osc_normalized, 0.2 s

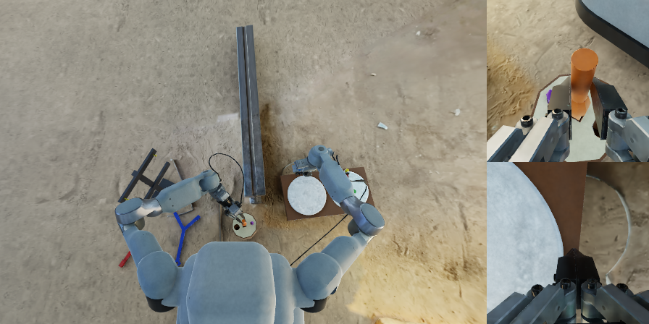R 524 -342 174, 5 6 -100, 98 20 6, 0. L 244 -15 236, -55 -55 -63, -70 71 0, 16. Camera 79 -26 1516, 36 1 -93, 0 -100 -1

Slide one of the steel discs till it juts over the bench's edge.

[0.000, 0.001, 0.000, 0.000, 0.000, 0.000, 1.00, -0.007, 0.002, -0.022, 0.000, 0.000, 0.000, 1.00]
